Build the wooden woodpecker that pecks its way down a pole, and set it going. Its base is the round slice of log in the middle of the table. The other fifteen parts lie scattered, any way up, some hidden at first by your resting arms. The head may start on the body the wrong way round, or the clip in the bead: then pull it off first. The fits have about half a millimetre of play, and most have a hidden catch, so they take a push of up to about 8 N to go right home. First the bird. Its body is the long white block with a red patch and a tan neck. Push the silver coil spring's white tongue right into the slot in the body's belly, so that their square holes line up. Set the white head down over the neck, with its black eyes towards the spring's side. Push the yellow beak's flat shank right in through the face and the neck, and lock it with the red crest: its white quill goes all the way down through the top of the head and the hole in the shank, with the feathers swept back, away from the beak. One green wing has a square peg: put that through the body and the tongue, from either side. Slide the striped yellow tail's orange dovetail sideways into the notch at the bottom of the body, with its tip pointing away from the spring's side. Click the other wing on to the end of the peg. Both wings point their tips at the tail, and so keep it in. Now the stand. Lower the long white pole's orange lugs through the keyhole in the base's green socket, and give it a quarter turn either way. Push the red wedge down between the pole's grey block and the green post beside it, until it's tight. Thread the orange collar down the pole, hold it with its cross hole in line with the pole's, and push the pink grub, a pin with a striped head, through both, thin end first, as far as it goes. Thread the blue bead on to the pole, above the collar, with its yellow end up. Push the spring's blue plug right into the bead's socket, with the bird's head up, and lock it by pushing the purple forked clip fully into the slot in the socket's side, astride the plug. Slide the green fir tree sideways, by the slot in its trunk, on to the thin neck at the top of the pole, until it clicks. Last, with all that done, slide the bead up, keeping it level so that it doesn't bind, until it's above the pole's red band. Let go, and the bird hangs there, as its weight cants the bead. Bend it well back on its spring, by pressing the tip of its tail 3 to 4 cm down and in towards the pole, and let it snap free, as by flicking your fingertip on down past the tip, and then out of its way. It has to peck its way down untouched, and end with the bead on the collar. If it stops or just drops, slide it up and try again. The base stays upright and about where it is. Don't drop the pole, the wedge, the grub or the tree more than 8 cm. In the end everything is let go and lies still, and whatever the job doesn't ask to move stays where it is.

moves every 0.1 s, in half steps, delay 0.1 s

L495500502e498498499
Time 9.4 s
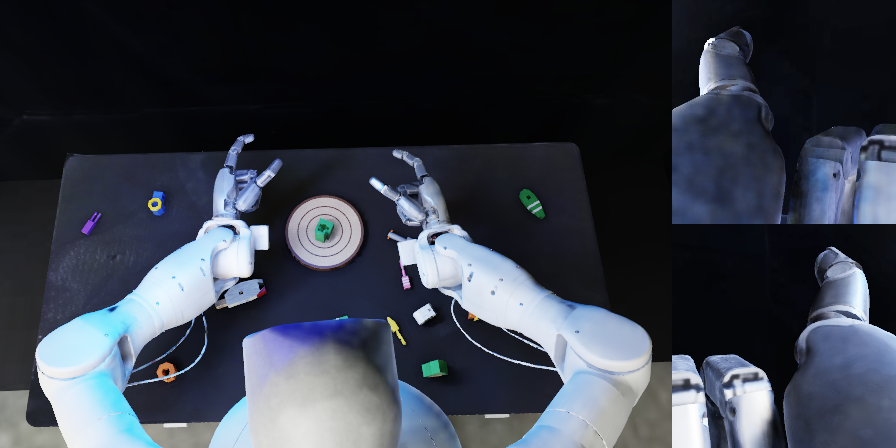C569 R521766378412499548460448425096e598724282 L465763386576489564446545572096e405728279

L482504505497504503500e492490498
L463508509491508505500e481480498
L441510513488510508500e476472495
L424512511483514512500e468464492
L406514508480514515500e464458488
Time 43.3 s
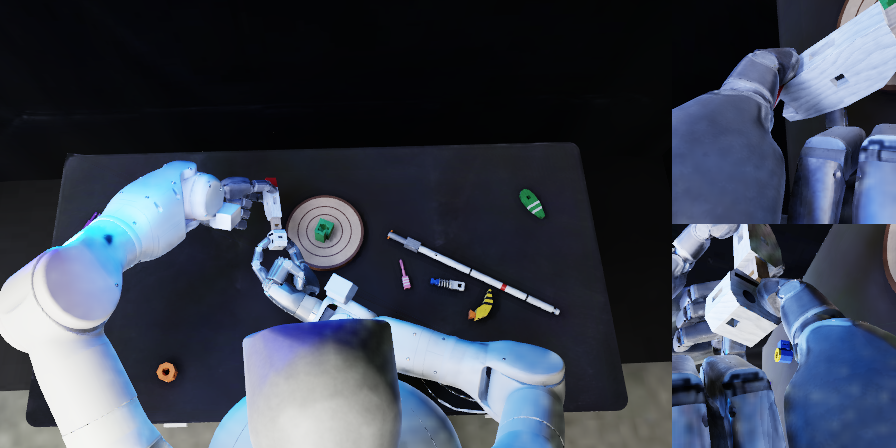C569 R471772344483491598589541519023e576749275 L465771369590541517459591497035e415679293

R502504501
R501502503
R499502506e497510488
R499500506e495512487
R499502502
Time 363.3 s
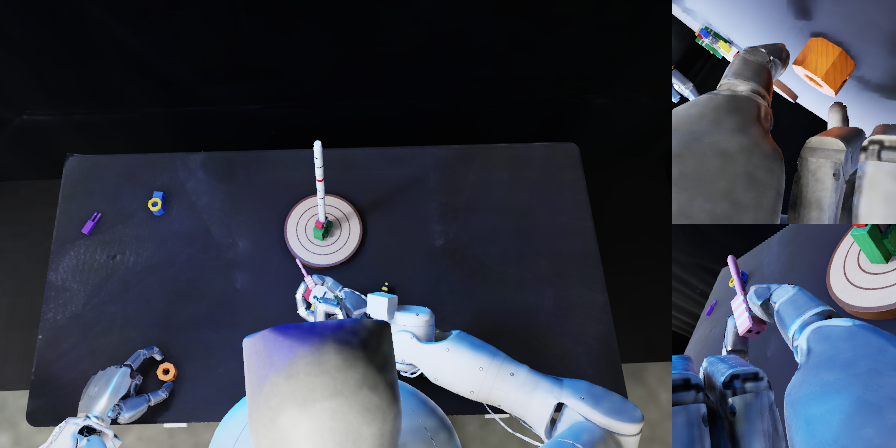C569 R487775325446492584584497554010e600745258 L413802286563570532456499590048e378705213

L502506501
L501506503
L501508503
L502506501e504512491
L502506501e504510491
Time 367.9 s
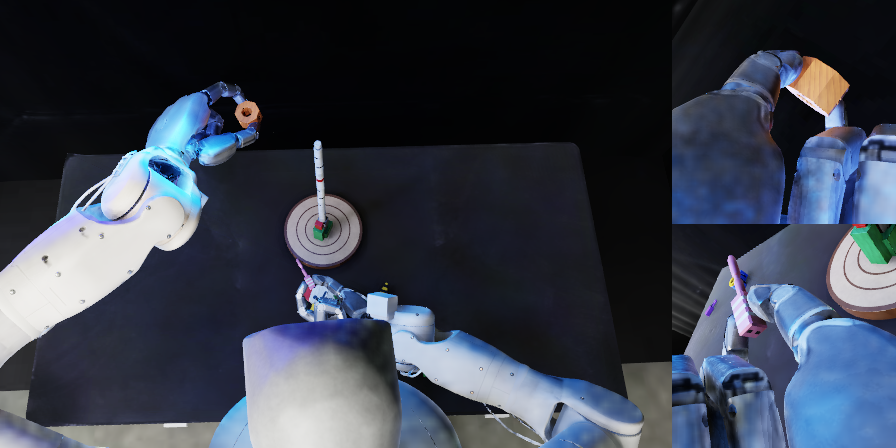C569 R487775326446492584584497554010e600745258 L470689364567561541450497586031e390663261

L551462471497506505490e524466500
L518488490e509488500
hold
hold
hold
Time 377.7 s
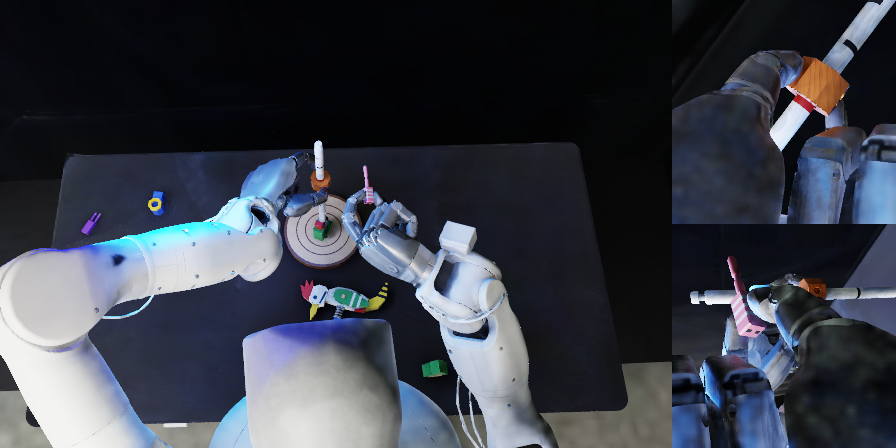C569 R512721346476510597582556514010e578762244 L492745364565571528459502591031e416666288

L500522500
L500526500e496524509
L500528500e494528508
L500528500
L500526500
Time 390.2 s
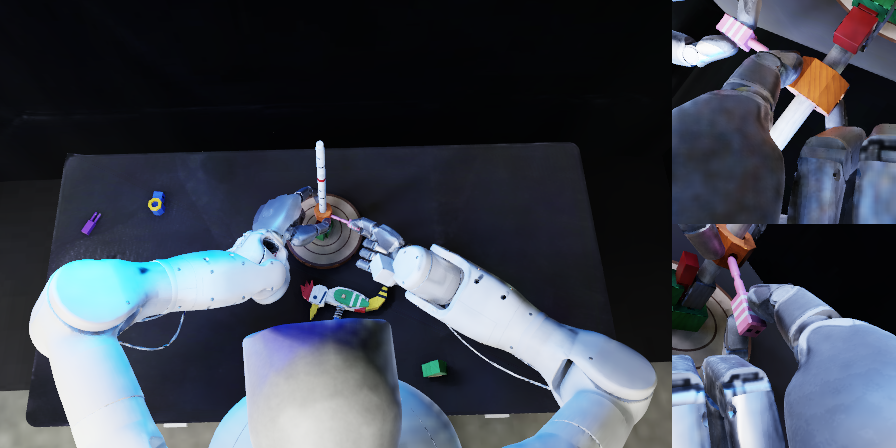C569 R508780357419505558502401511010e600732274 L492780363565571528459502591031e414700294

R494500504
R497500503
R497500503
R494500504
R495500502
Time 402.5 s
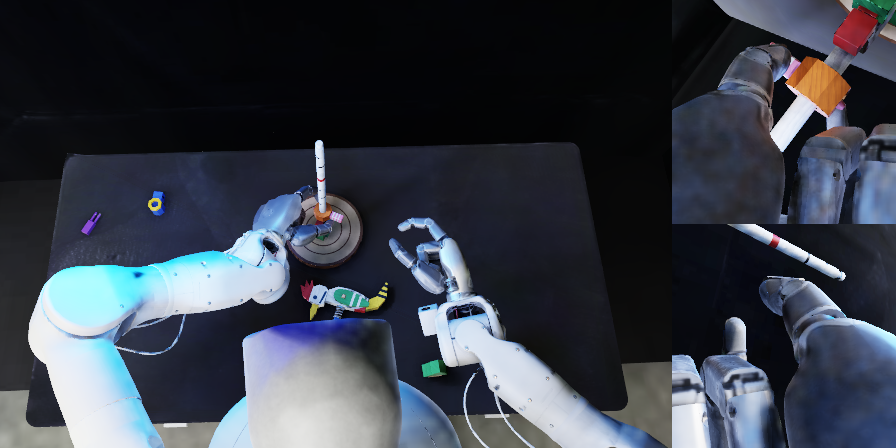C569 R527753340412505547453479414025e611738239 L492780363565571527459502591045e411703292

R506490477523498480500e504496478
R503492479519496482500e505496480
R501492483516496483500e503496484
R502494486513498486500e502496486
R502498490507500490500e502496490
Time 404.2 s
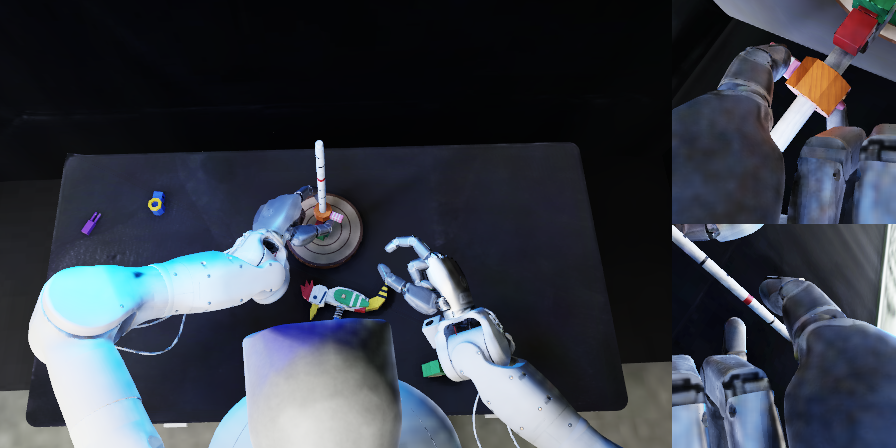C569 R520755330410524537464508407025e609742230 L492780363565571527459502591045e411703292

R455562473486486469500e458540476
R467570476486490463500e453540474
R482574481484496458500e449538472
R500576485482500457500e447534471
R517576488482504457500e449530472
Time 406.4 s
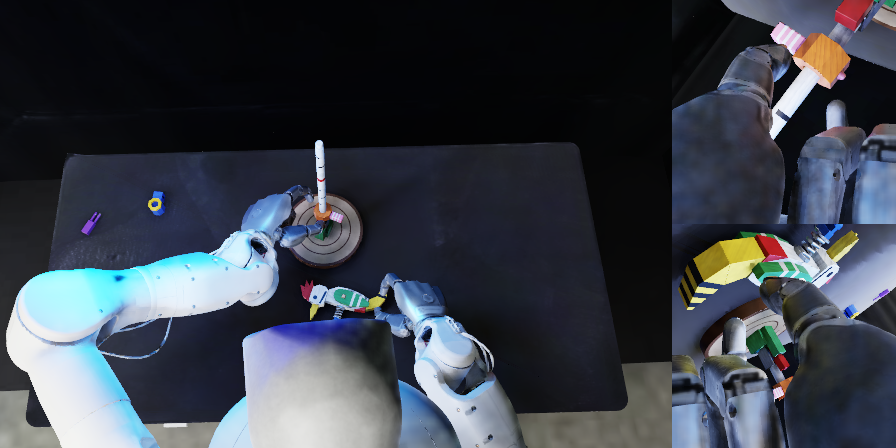C569 R521792320454587518467502406025e584758216 L487775361565571527459502591045e406699290

hold
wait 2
L500500500e502496501
L493496501497496503500e505484504
L481492502489490504500e508466506
L470492504487484505500e511450505
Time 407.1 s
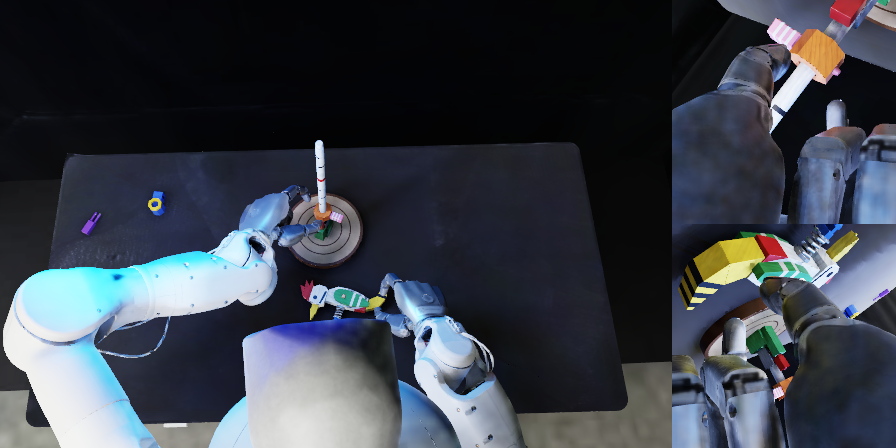C569 R521792320454587518467502406025e584758216 L485774361563572527457504590045e407695290

L456488504483480508500e514440504
L441484504482474510500e515428500
L424478503482470511500e518420495
L410474500483466514500e517416488
L400468498485460513500e517418482
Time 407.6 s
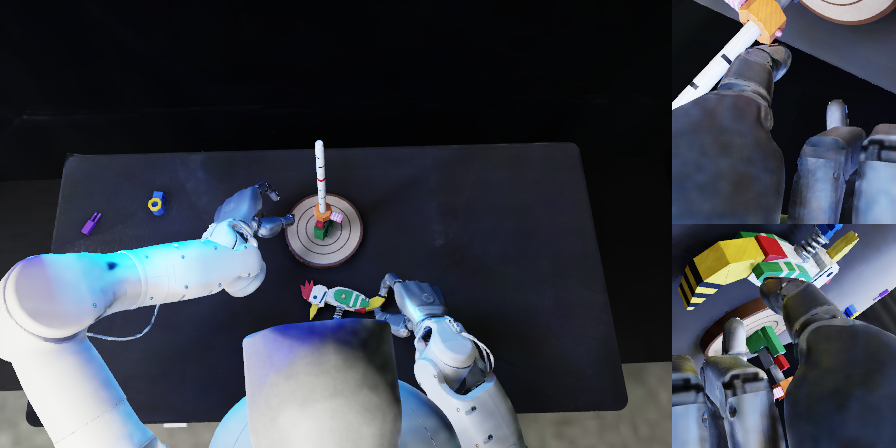C569 R521792320454587518467502406025e584758216 L469771361550582528436514576045e410678289

L395462494486458511500e518420475
L397458490489458510500e516426470
L403458486492460507500e514436469
L416460486493466506500e512448470
L437468489496474505500e508462477
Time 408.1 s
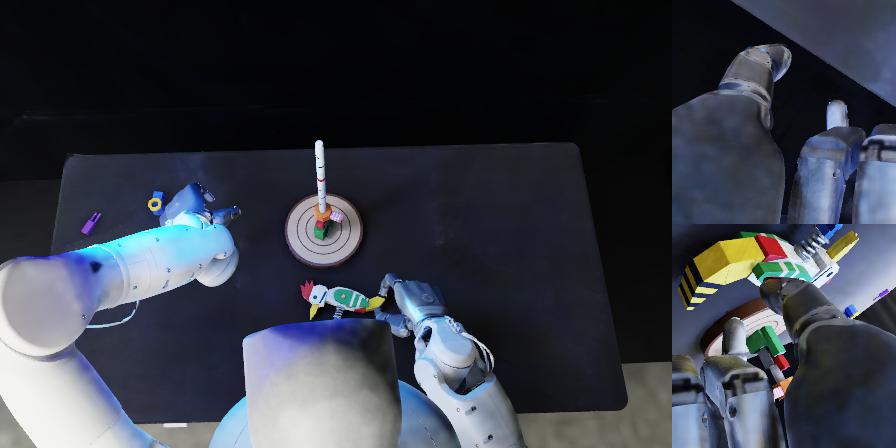C569 R521792320454587518467502406025e584758216 L442761358531589533411514544045e414659283

L464482492499484502500e506478487
L486492498500494500500e503492495
hold
hold
hold
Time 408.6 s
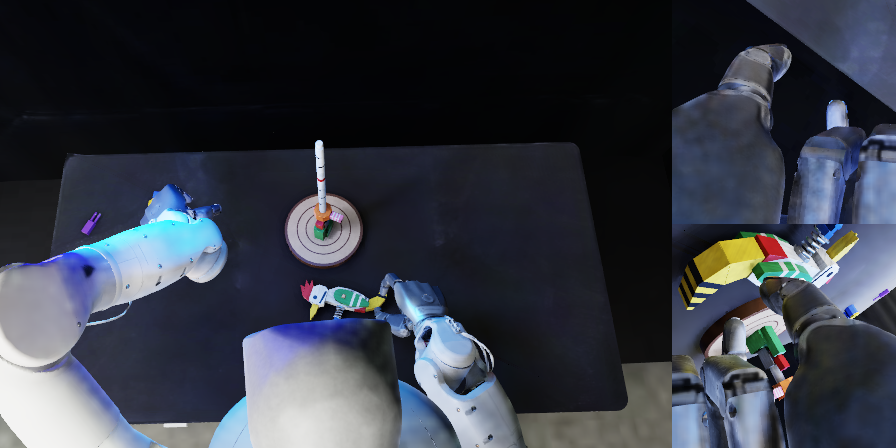C569 R521792320454587518467502406025e584758216 L435757357526590535407514535045e416655281

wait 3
L495508502500498500500e504504506
L476528509497492501500e511514518
L454554519497486501500e518528533
L436572524497482501500e525542542
L424580527500478504500e530554549
L419582529503480508500e535566549
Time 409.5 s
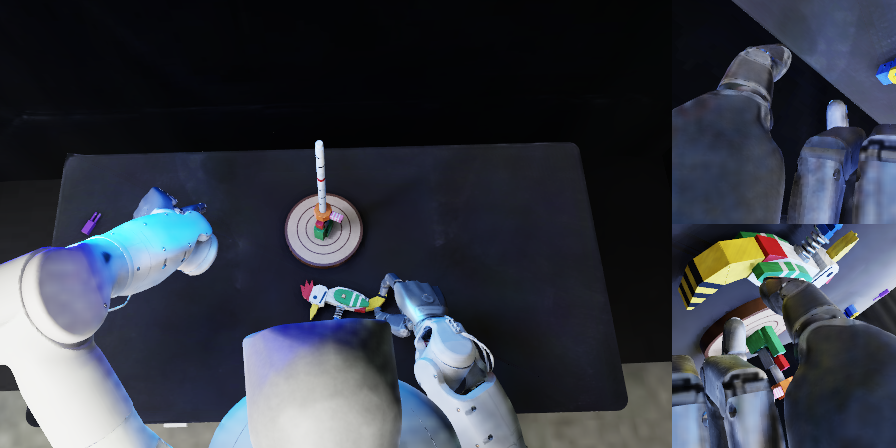C569 R521792320454587518467502406025e584758216 L423770362521591537404513523045e420662287

L420580529507484510500e536572547
L431572530509486509500e534576540
L445560530511490509500e533572533
L460546526511496509500e529564524
L474532519509498509500e522548514
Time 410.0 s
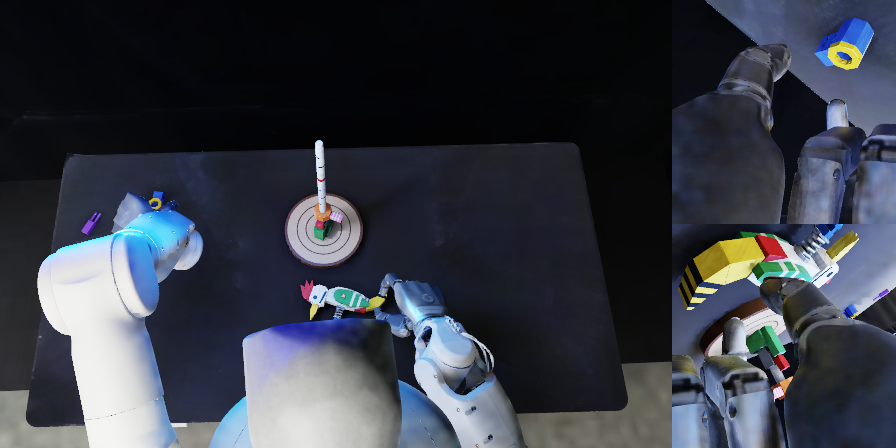C569 R521792320454587518467502406025e584758216 L404788370508588547401504510045e428679298

L486520511506500505500e514530508
L497508505e505512503
hold
hold
hold
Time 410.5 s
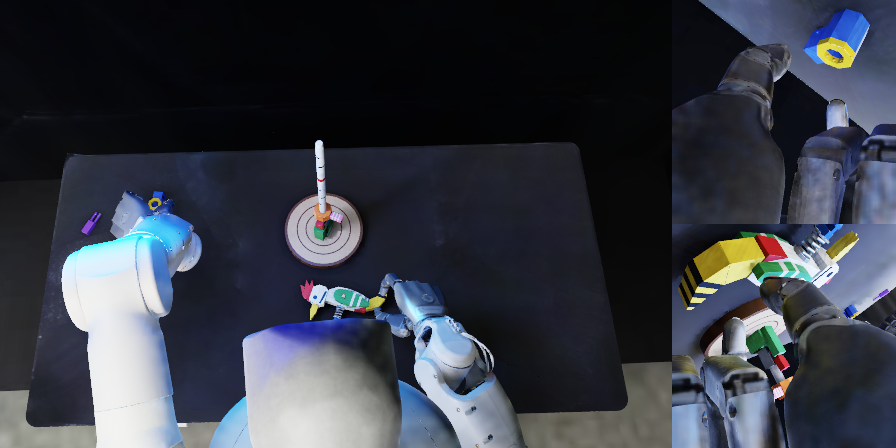C569 R521792320454587518467502406025e584758216 L402791373505586550401500510045e431686300

hold
L497510501500500500495
L496516505500500500495
L496518505
L496516505
L497510503
L497508503e514512504
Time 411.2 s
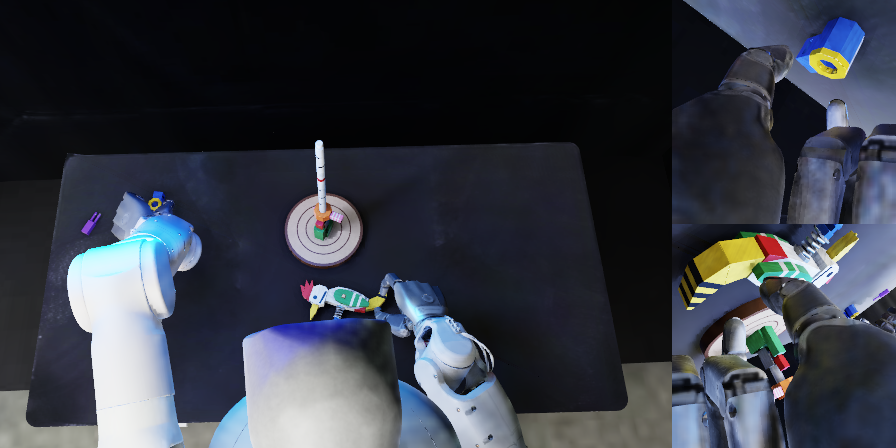C569 R521792320454587518467502406025e584758216 L401795374505586550401500510043e431690300

L497512503e515514505
L498512504
L497510503
L497510503
L495508502499498502500
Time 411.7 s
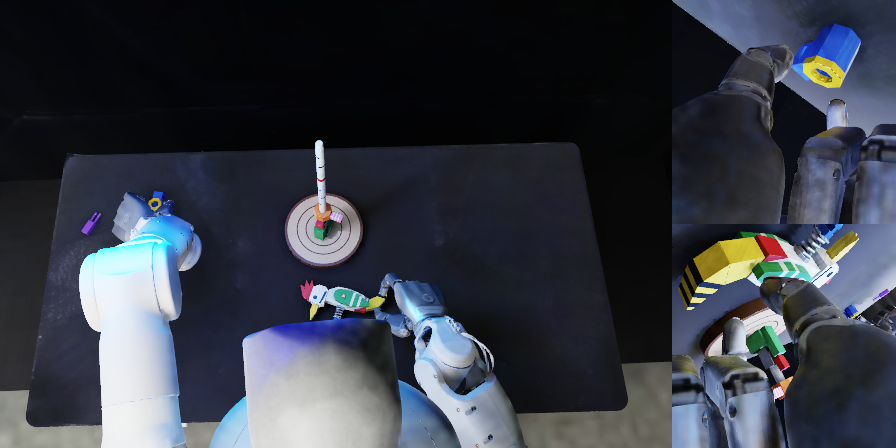C569 R521792320454587518467502406025e584758216 L400798375505586550401500510043e433693301

L496508500
L499506502
L499504502
L500506500
L500508500
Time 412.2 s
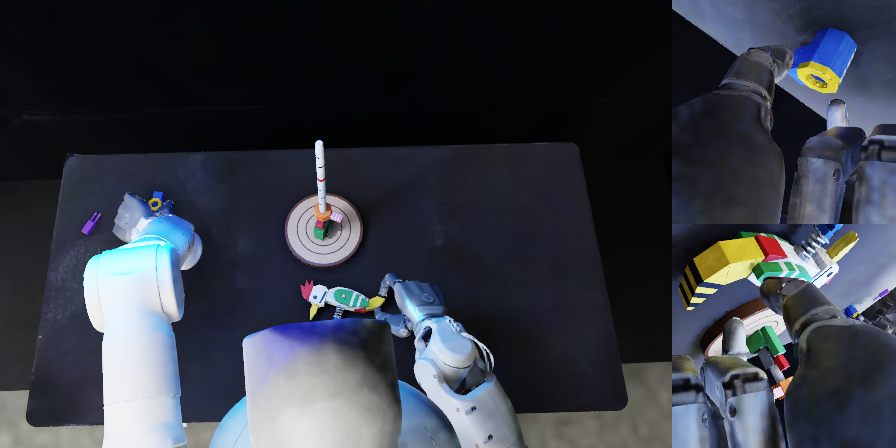C569 R521792320454587518467502406025e584758216 L399799376504586550400499510043e433695301

L499508502
L499508502
L500506500
L502506501
L501506503
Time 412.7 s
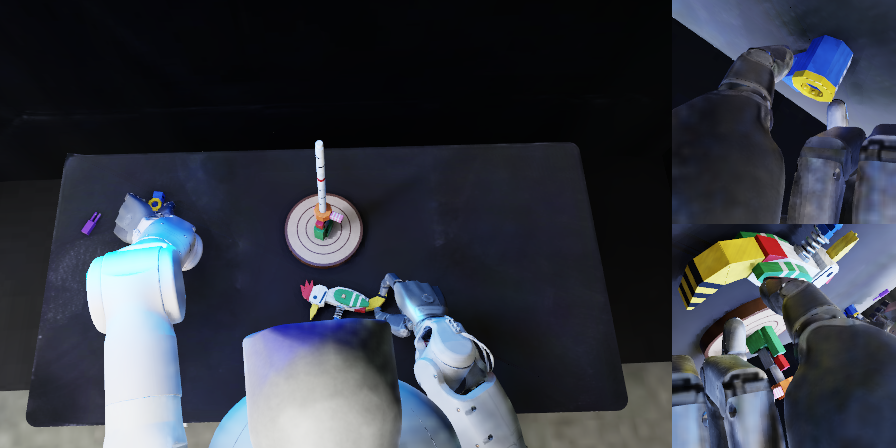C569 R521792320454587518467502406025e584758216 L399801376504586550400499510043e433697301

L500508500
L500506500
hold
hold
hold
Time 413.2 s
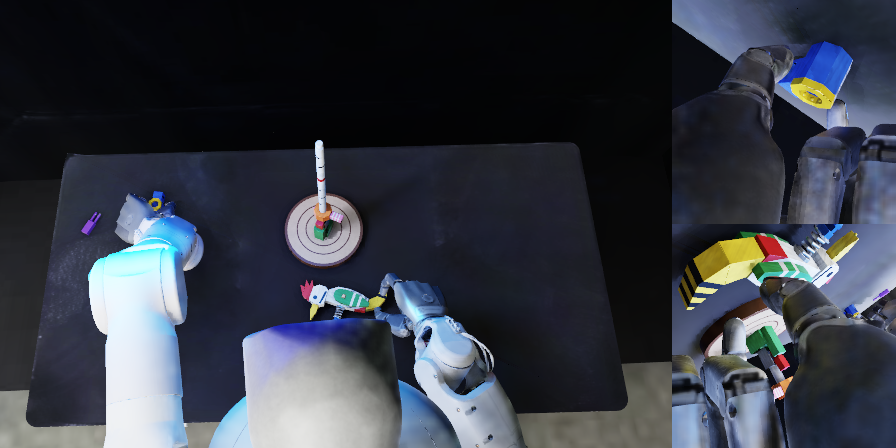C569 R521792320454587518467502406025e584758216 L399802376504586550400499510043e434699301

hold
L500502500500500500460
L500502500500500500460
L500500500500500500479
L500500500500500500479
L500500500500500500479
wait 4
L500488500
L500476500
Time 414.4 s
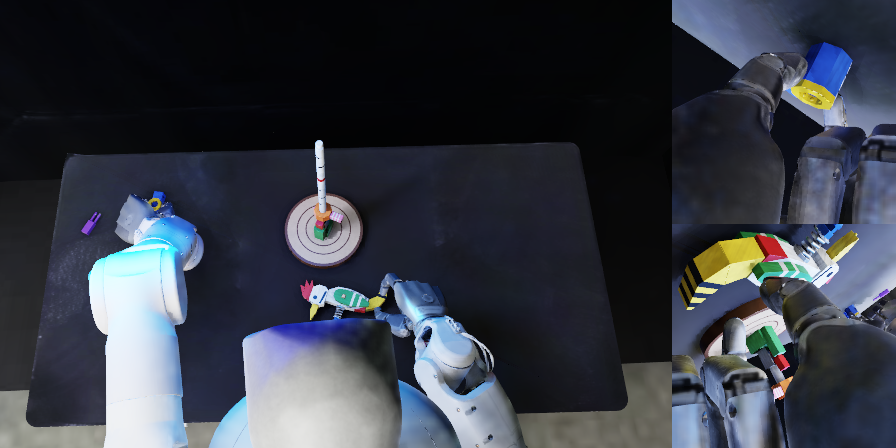C569 R521792320454587518467502406025e584758216 L400802376504587550400499510025e434698301

L499470502
L499470502
L499470502
L499482502
L501494503
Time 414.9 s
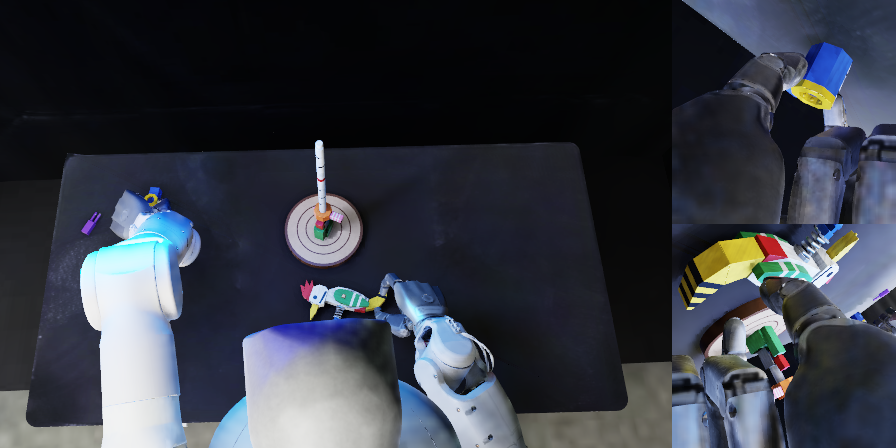C569 R521792320454587518467502406025e584758216 L399795376504587550400500509025e434692301

hold
hold
hold
R501494503500496504540 L502488505501504498490
R500488504502492510540 L504478511501506494490
R500486504503490512531 L505474513499506493490
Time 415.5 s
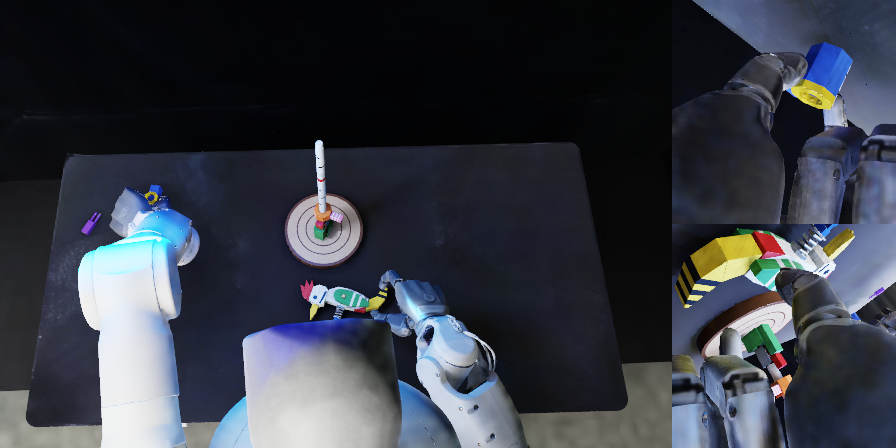C569 R521791320451586517469501405054e585758217 L400793377506586550401501511025e433690301

R500484504503490512517 L506476511497506492490
R500486504502492510507e524490511 L505480509498504495490
R500490504503492508500e525490514 L508480506500504496490
R501490503502492505500 L515478507498506495490
R501488503502494505500 L516476509498506495490
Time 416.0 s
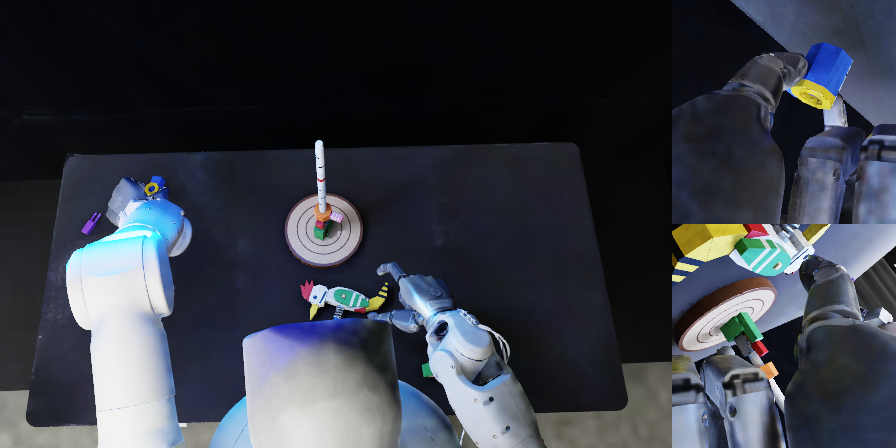C569 R521788321442580514477501403078e589756219 L402787379514587548402507516025e432684300

R498488504501492507500 L515478507498504495490
R498490504501492507500 L515478507498504495490
R501490503501494507500 L515478507500506496490
R501488503501494507500 L515478507500506496490
R501494503502496505500 L508488506
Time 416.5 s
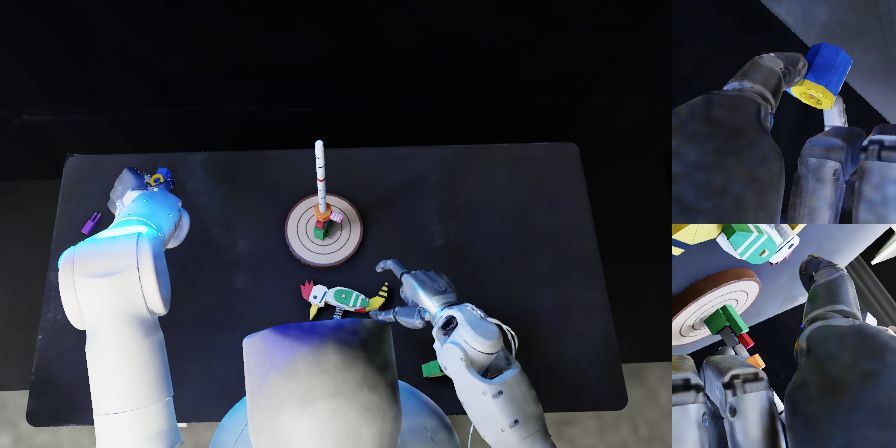C569 R521785322436576511483501401078e591755220 L407781381521586546403512521025e433679299

R499494502501494503500 L509488504499502497490
R498490504500492504500 L514482502499504497490
R500488504501492507500 L516478503499506497490
R500488504501492507500 L518478504e491480491
R500488504500492504500 L518476504499504497490e491480491
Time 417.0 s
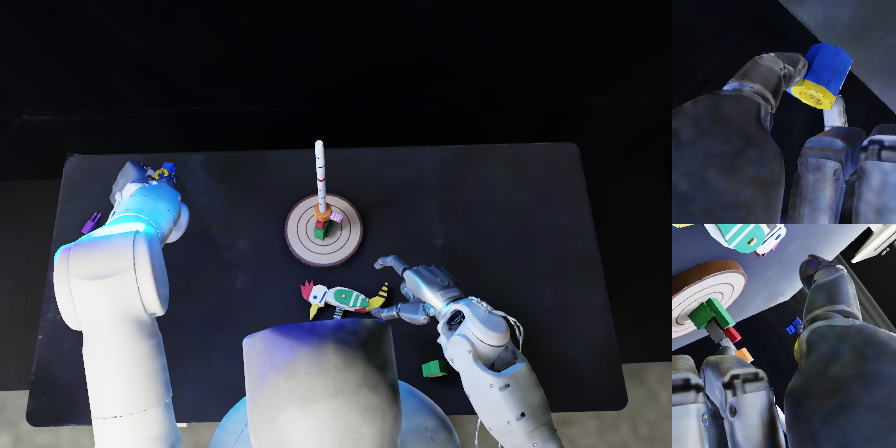C569 R521782323432573508489501401078e593755222 L410777382525586544404515525025e433675298

R501488503500492504500 L514478504500504496490
R499488502501492507500 L515478505500504496490
R499492502500494504500 L512486503
R501492503499494502500 L513486501500504500490
R500488504500492504500 L515482500499504497490
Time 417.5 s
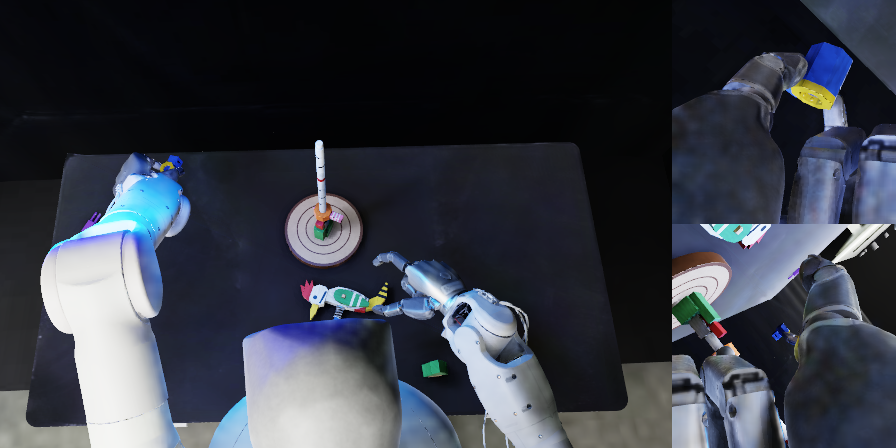C569 R521779324428570503496501400078e594754225 L414772383529586543406518528025e432671296

R500486504500490504500 L516478503499504497490
R498486504500490504500 L517478501501504498490
R498486504500492504500 L519478502501504498490
R500488504500492504500 L518478504499504497490
R500488504500490504500 L518478504499504497490
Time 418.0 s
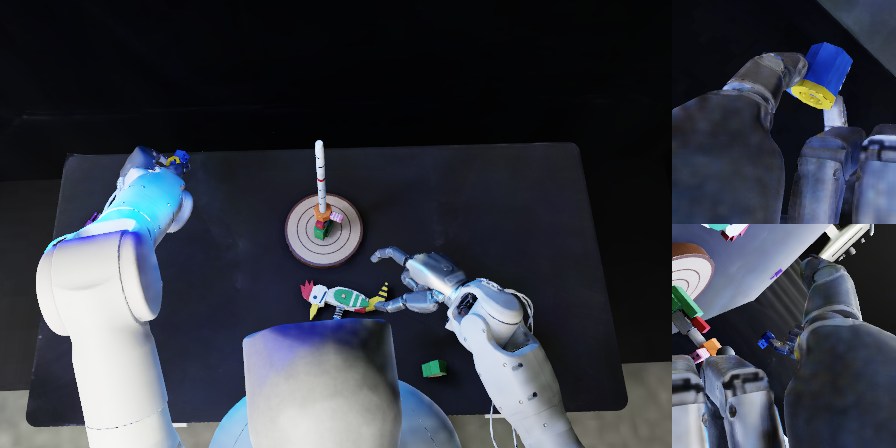C569 R521776325425566497504501400078e595754229 L419766383532585542407520531025e433666295

R499490502499494502500 L513486501e490490493
R499490502499494502500 L511486501500504500490e488490492
R500486504499492502500 L513482501499504497490
R500484504499490502500 L519478502
R498486504499490502500 L518478499501504498490
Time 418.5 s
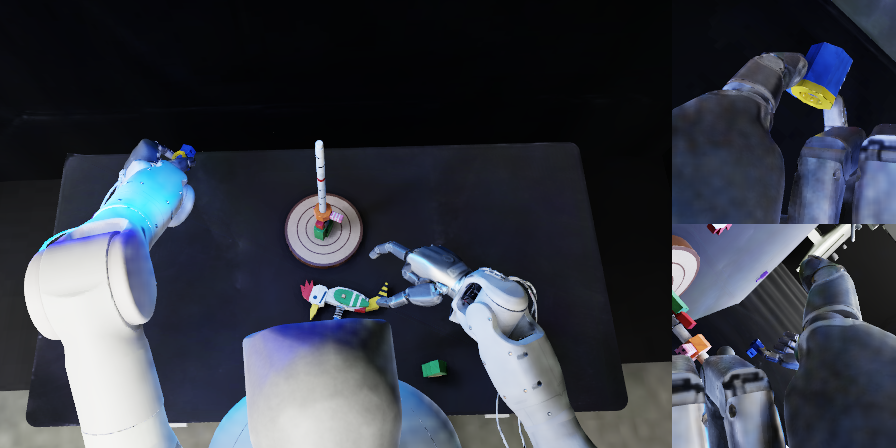C569 R521773326424565491511500401078e596753233 L423761384535585540409522534025e433663293

R498486504498490504500 L517478501
R500484504497490503500 L519480502501504498490
R500484504497490501500 L520480500499506497490
R499490502499494502500 L513486501
R499490502500494500500 L513486501
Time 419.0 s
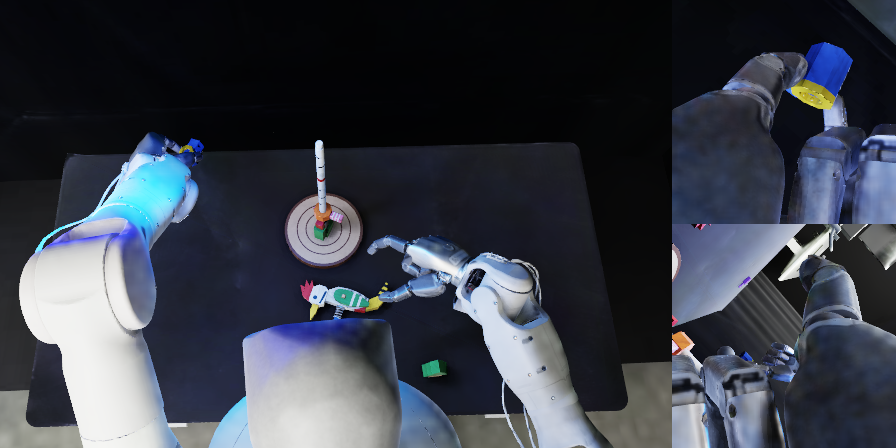C569 R521769327424563484520499402078e597753239 L428756384538584538411524538025e434659291

R498484504498490499500 L515482500500504500490
R500480504496490500500 L518478499501504498490e489488491
R500482504496490500500 L520478500499504497490e487488490
R499482506498490499500 L517478501499504497490
R499482506498490499500 L517480501
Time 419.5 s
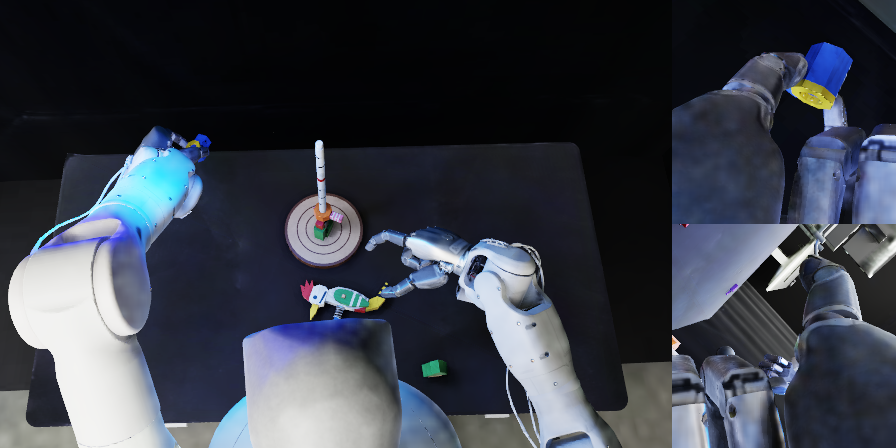C569 R521765328426563476528496404078e597751244 L432751384541584537412525541025e433656289

R498482504498490499500 L518480499501504498490
R499488502498494499500 L513486500
R500486504496496498500e513484519 L513486501500504500490
R500482504495494496500e516478527 L518482499
R501480507496492494500 L518480499500504500490
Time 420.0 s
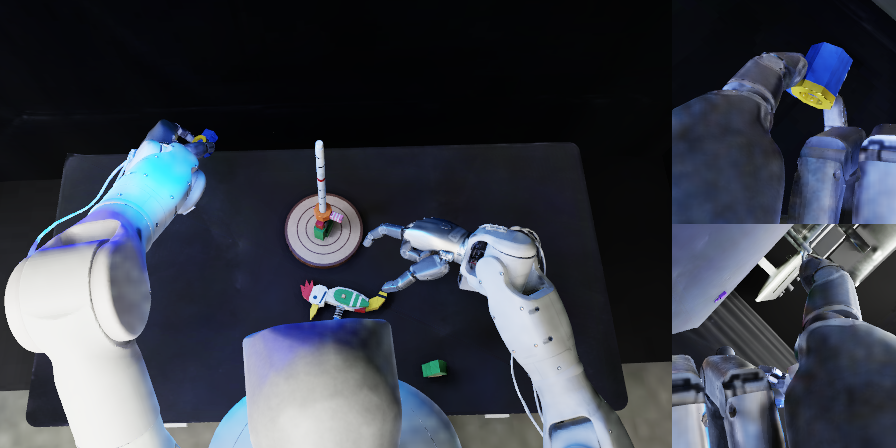C569 R520760329429563469535493406078e598749250 L436746384543583535414526544025e434654287

R499480506495492496500 L518480499501506498490e491490491
R499480506495494496500 L520478500e489492491
R499480506495494496500e517472530 L518478499501504498490
R497478505495492496500e522464534 L518480499
R502486505498496495500 L511488501
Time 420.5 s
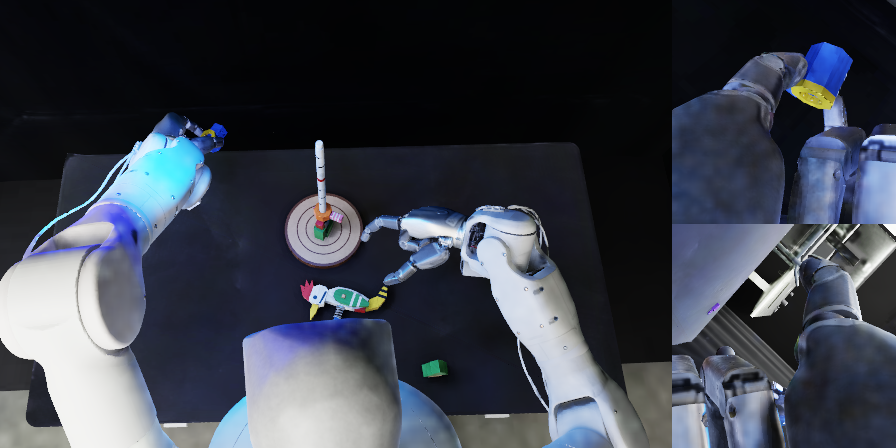C569 R520755330434564461541487410078e600744258 L441741384545583534416526547025e433651285

R500486504496498494500 L513488500498504499490
R499482506494498493500 L519482498
R499478506494498493500e517464525 L518478499501504498490
R499478506494498493500e522456528 L519480498501506498490
R504480511495500491500 L521480498
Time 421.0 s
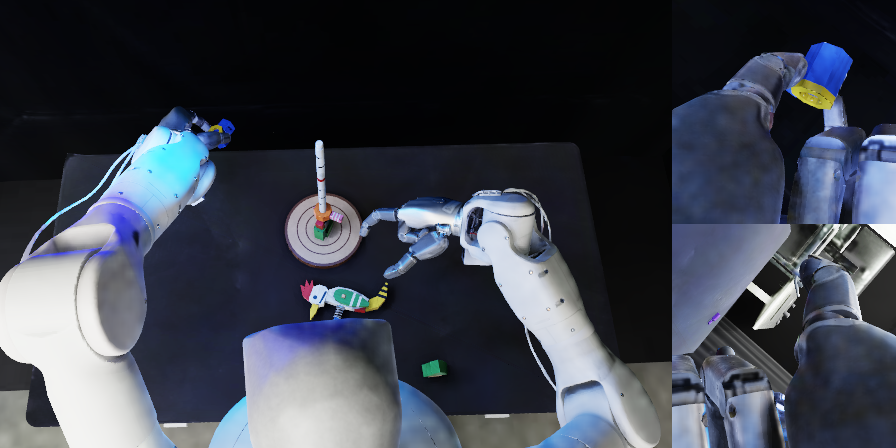C569 R520750332439566457542481411078e602738264 L446736383547582532418527550025e434649283

R499480506495498491500 L520480500500504500490
R497478505494496493500e506468525 L519480498501504498490e488494492
R498486504e516462518 L512486499e485498495
R504486506498502495500 L511486501500502500490
R502482505495504491500 L518482499500506500490
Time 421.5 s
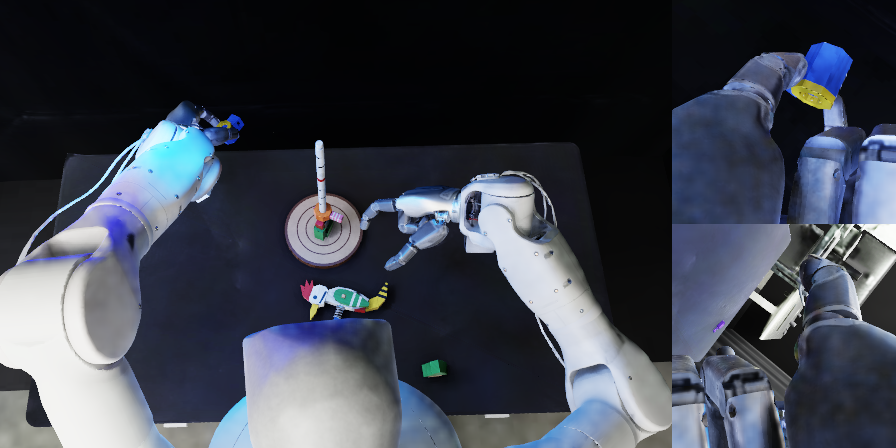C569 R520745333444568453542474413078e604731270 L450732383549582531420528553025e434647281

R499480506495504491500 L521480498502506501490
R497480505496502494500e512462517 L519480498502504501490
R497480505494502493500e516452518 L519480498500504500490
R503478508495506491500 L519480498501506498490
R501480507497504492500 L521480498e492496494
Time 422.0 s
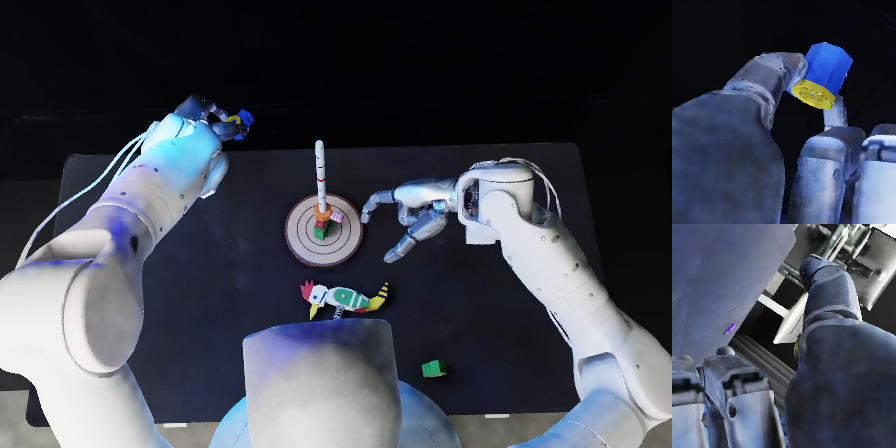C569 R519740335447569451537467413078e606723274 L455727382550582529423528557025e435645280

R500488504 L513488500
R499488502497504497500e511464509 L512488499500504500490
R498484504494506493500e514454508 L517482497
R503482508496508494500 L520480496502506501490
R499482506496506494500 L520480496500506500490
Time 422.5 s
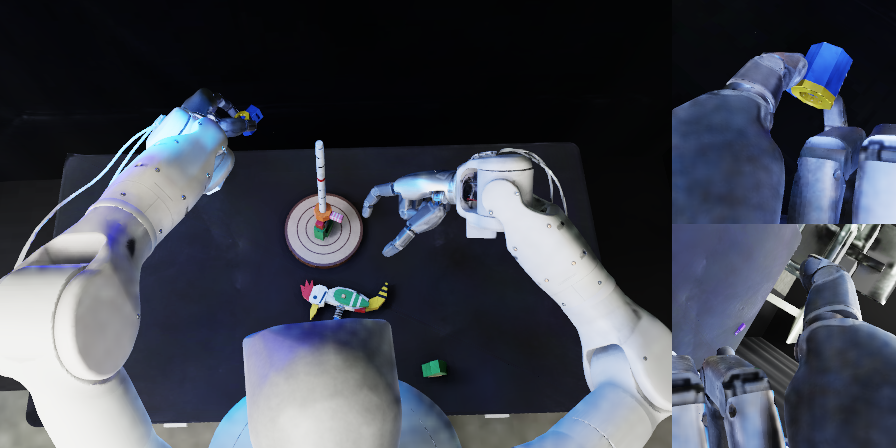C569 R519736336449570451531462413078e607716277 L460722382552581527425527560025e435643278

R500482504496506494500 L521480498500506500490
R500482504496506494500e508458506 L521482498502504501490
R499484506496508494500e510450507 L520482496502504501490
R502486505499506497500 L512486497e491498496
R501490503499504497500 L514488498500504500490e488500497
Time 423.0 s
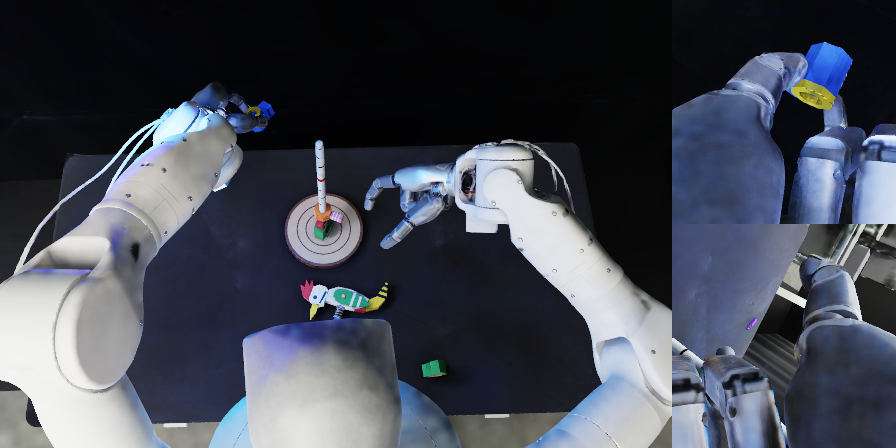C569 R519732337449571451524457413078e608708278 L465717381552581526428527564025e436642276

R498486504497508497500 L517484497501506498490
R497484505497508497500e505462503 L520482496503506499490
R500484504497508497500e506456501 L520482496502506501490
R502482505497510497500 L520480496502506501490
R500486504497508497500 L520480496502506501490
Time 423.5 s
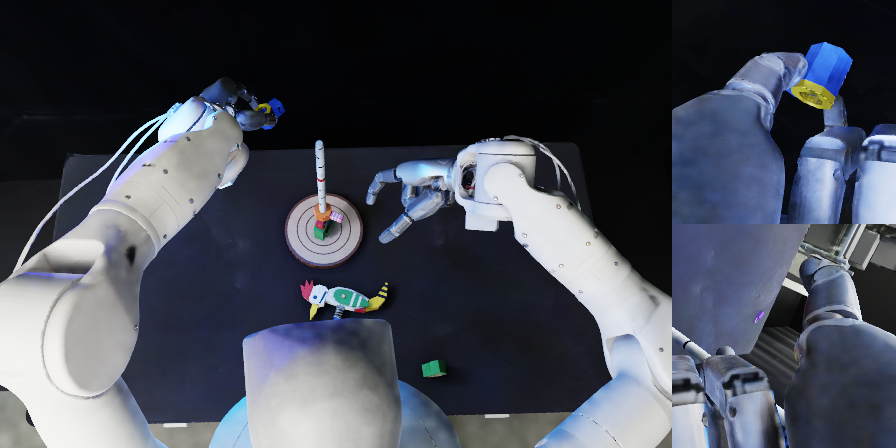C569 R519728338448571453516454413078e609702279 L470713380554581524431526568025e435641275

R497484505497508497500 L522482495502506501490
R498490504499506497500e503464499 L514488498
R499490502499506497500e503462497 L512490497500504500490
R500484504498508499500 L519484493502506501490
R500486504498510499500 L521482492503508503490
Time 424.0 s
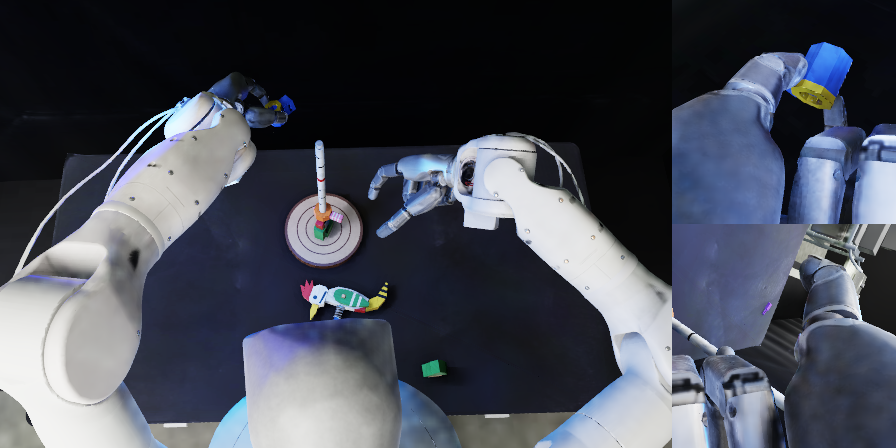C569 R519725339447572455509452413078e609695279 L475709378555581522434525571025e436639274

R500486504498510499500 L520482494501508503490e490500498
R500484504499510497500 L520482494502506501490e487500499
R500486504499510497500e499454493 L519484493502506501490
R500484504498510499500 L520482494502506501490
R499488502 L512488497
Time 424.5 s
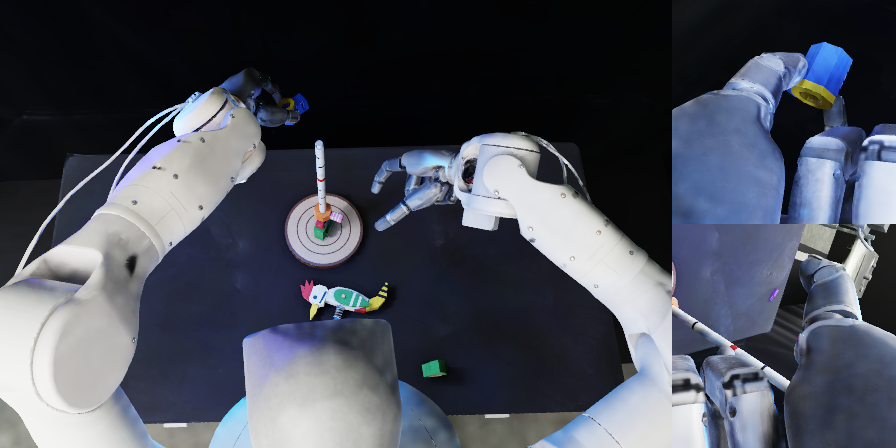C569 R519721340444572459499450413078e609686278 L480704377555581520439523576025e436638272

R499490502498506499500 L513490495502506501490
R498488504498510499500e496464494 L519486491504510502490
R499484506500510500500 L522484490505510503490
R498484504499510502500 L520486489505508504490
R498486504498510499500 L520486489503508503490e488500497
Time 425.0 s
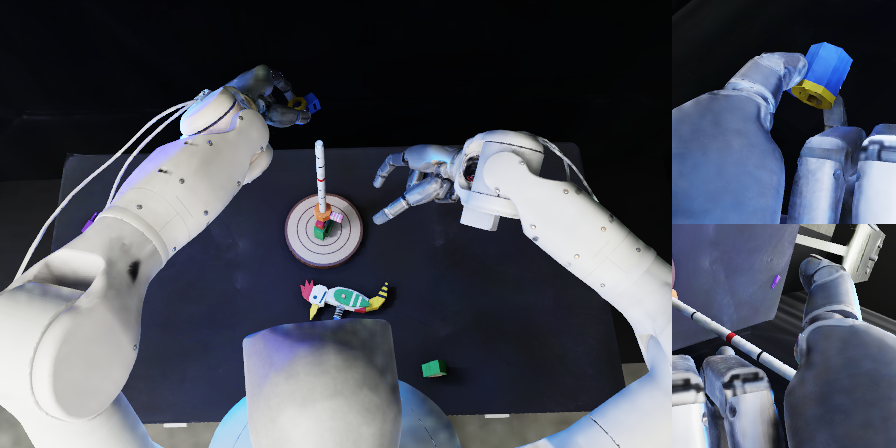C569 R519718341440571463492449415078e609679276 L485701375555582518444520580025e436637271

R500486504498510499500 L523484489504510502490e483502499
R500488504500508500500 L515488491504506502490
R498486504499512502500 L516490490505508504490
R498482504498516504500e494458484 L517490486506512505490
R499480506499514502500 L516490483506514505490e485500495
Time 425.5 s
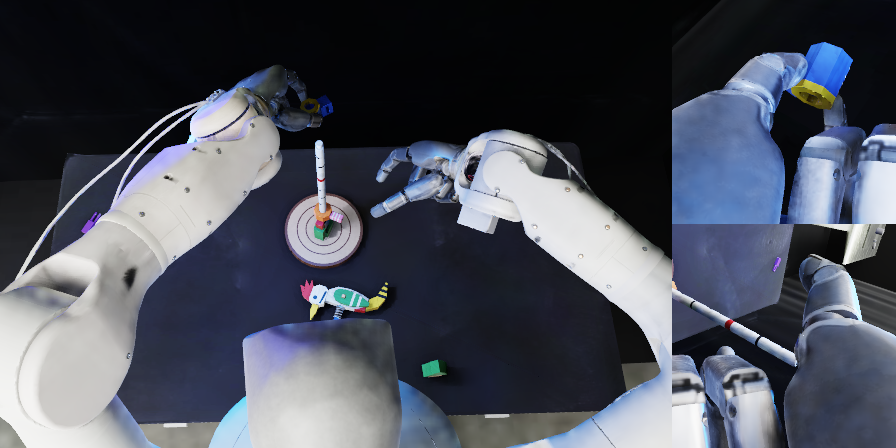C569 R519714342436570468484447417078e608672274 L490698372553583517450515585025e435637269

R497480505499514502500 L516492485506512505490e481502498
R498486504499512502500 L509494489505508504490
R500484504501510503500 L506498487505508504490
R500484504498512504500 L502502486506510505490
R498486504498512504500e491472485 L501502489506510505490
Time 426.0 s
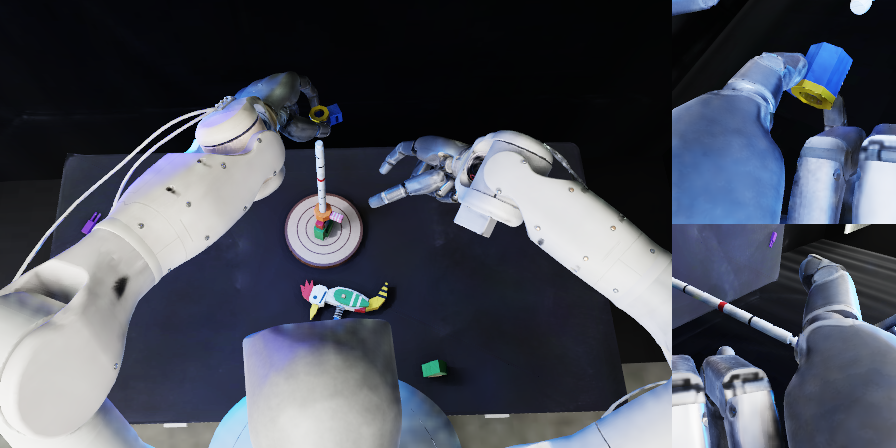C569 R518710344430568476475445420078e607665270 L493697367551585516459508591025e433636268

R498486504500512504500 L501500489506508505490e473508501
R498486504500510504500 L501500489505506504490e468510503
R501490503499508502500e491474487 L500502491504506502490
R501490503501508503500e489470486 L498504495504504502490
R499490502501506503500 L497506497504502502490
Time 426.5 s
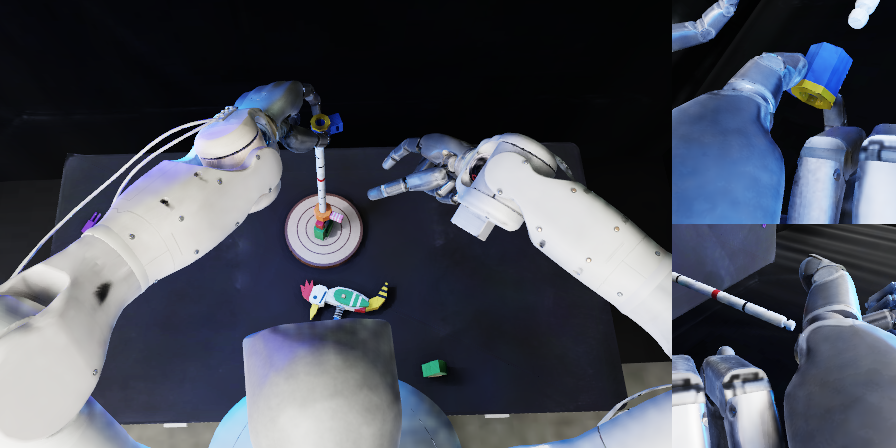C569 R518707345426565482469444423078e605659268 L493697365549586516465502594025e428637267

R499492502499506502500 L499506497e481512509
R499494502499506502500 L498506499e477514511
R499494502501504503500e491482491 L496506498502502501490
R499494502501504503500e490478489 L498506499
R497492501501504503500 L498506499
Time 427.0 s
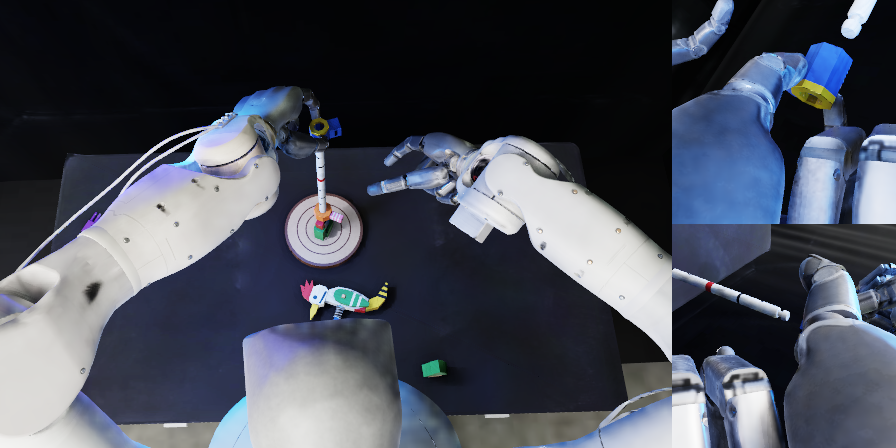C569 R518705345424563486466443425078e604656266 L493699364548586517467500594025e425638268

R499494502501504503500 L499506497501502503490
R499494502501504503500 L499506497e483512508
R499494502499506502500 L499506497e478514510
R499494502e494488493 L496506498
R500494500501504503500e494486493 L498506499502502501490
